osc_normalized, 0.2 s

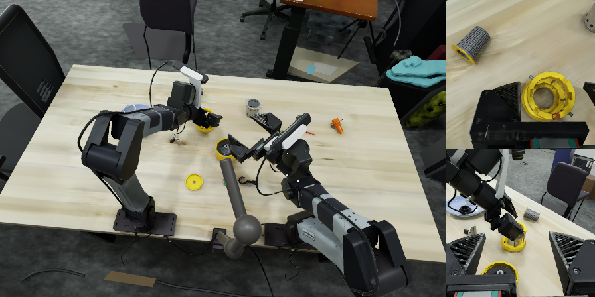R 279 -44 217, 68 73 -3, 73 -67 13, 92. L 431 95 91, 64 -38 -66, -50 -86 0, 92. Camera -170 -8 846, 50 3 -87, 9 -100 2

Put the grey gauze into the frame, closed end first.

[0.000, 0.000, 0.000, 0.000, 0.000, 0.000, -1.00, -0.031, 0.070, 0.168, 0.019, -0.038, -0.066, -0.99]
